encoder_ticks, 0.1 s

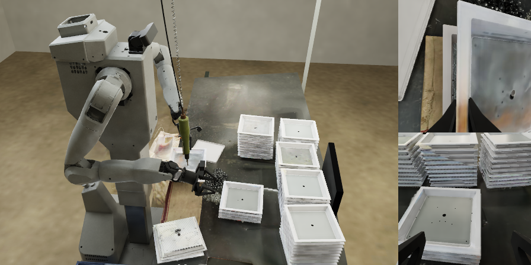R joints 30 -4 -2 125 -5 -25 0, 451 -240 209, 94 1 -34, 1 -100 -1, 89. L joints 19 73 -75 -129 106 2 -33, 291 167 106, 36 -41 -84, 4 -89 45, 12. Camera 506 -1479 1349, -8 82 -56, 100 10 0
2388,2000,2029,3475,1988,1758,2046,89,2260,2881,1191,579,3253,2075,1670,12

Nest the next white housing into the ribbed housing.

2386,2000,2029,3476,1988,1754,2046,89,2256,2873,1188,592,3248,2071,1682,0
